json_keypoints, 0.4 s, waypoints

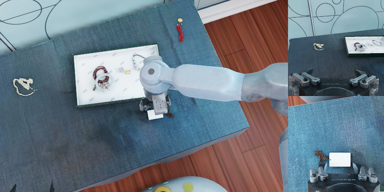R 431 -87 19, -10 2 -99, 17 99 0, 66. L 302 339 238, 79 -19 -59, -26 -97 -2, 104. Camera 182 46 1187, 26 -9 -96, -34 -94 0
{"right": {"points": [442.8, -89.4, 138.2, 423.8, -130.1, 18.9, 438.2, -44.8, 18.8]}, "left": {"points": [207.7, 362.2, 308.7, 286.2, 279.1, 236.9, 317.9, 398.6, 239.8]}}

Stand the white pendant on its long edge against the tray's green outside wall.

{"right": {"points": [440.4, -88.0, 132.3, 422.4, -126.0, 13.1, 435.8, -47.6, 12.6]}}
